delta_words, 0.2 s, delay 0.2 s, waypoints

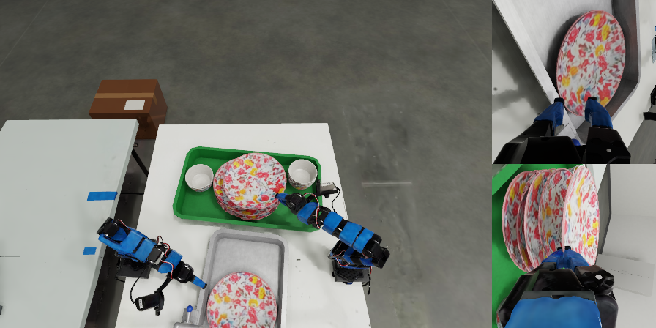R 95 764 360, -69 40 60, -30 -92 27, 2. L -145 831 117, 61 74 -30, 63 -67 -38, 29. Camera 934, -1 85 53, 100 1 0

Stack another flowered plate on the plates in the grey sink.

R right 6 up 2 near 52 ccw 8 close 2 L left 18 up 13 away 48 ccw 9 open 1
